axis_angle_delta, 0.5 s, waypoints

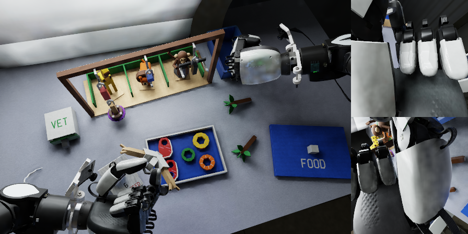R 588 -221 95, 71 6 -71, 9 -100 0, 9, tips 24 89 77, 27 58 83, 23 74 8, 41 72 -2, 58 70 -13. L 315 57 189, 69 -72 -1, -70 -67 -24, 14, tips 35 -91 67, 36 -55 75, 15 -76 6, 30 -74 -6, 46 -72 -18. Camera 225 27 636, 36 -7 -93, -20 -98 0

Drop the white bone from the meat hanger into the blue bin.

right position: 1.5 0.3 -1.8; rotation: 0.51 0.81 0.30 0.5; gripper: 0.0; thumb: 0.0 0.0 0.0; index: 0.0 0.0 0.0
left position: 0.0 0.0 0.0; rotation: -0.42 0.84 0.35 0.1; gripper: 0.0; thumb: 0.0 0.0 0.0; index: 0.0 0.0 0.0
